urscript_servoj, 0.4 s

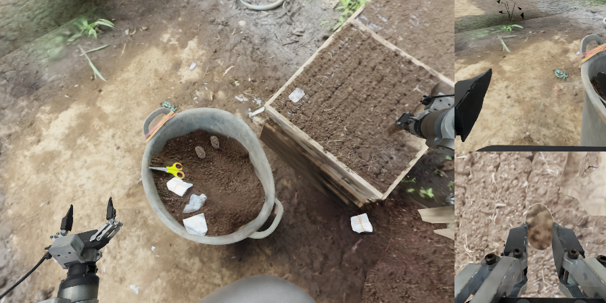R joints 37 0 -84 91 137 -14 55, 429 -686 419, 30 -46 -84, -84 -55 0, 19. L joints 73 -81 -33 -115 -7 24 8, 544 214 443, 96 -14 -25, -15 -99 -2, 92. Camera 349 -78 992, 33 -14 -94, -38 -93 0
servoj([0.6444, -0.0027, -1.4636, 1.5923, 2.3885, -0.2417, 0.9681]) # right
rq_move(202) # right
servoj([1.2691, -1.4173, -0.5782, -2.0153, -0.1220, 0.4238, 0.1470]) # left
rq_move(0) # left

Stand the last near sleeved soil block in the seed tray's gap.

servoj([0.6425, -0.0205, -1.4663, 1.4807, 2.4180, -0.2234, 0.9571]) # right
rq_move(255) # right
